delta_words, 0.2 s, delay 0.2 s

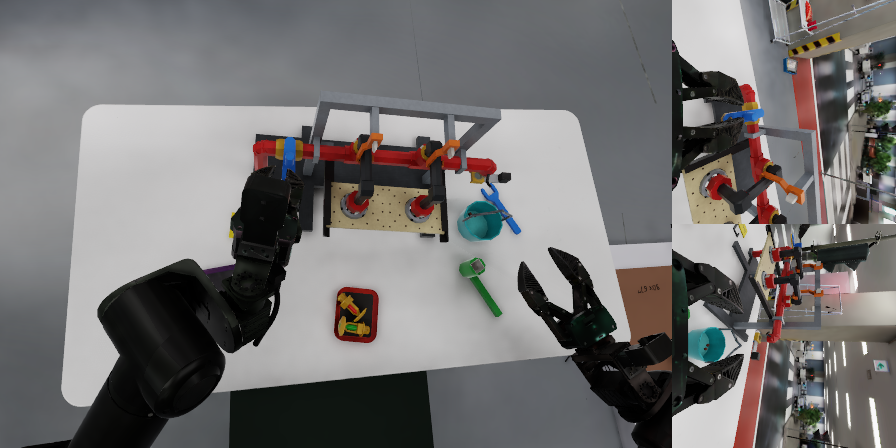R 475 667 134, -44 10 89, 90 -1 44, 60. L 11 609 239, 14 52 84, 99 0 -16, 19. Camera 850, 16 95 25, 99 -16 0

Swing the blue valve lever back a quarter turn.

R right 0 open 1 L right 11 up 6 away 5 tipnear 1 ccw 1 open 1
